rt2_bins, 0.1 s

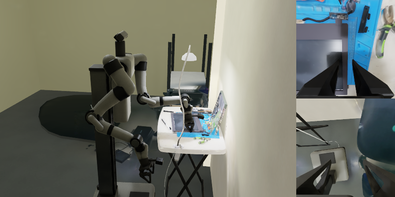R 232 -267 -90, 35 -5 -94, -13 -99 0, 89. L 493 136 24, 22 0 -98, 3 -100 0, 35. Base. Camera 304 -1558 876, -6 94 -34, 100 7 0

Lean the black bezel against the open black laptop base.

0 128 128 128 128 128 128 4 128 128 128 128 128 128 163 128 128 128
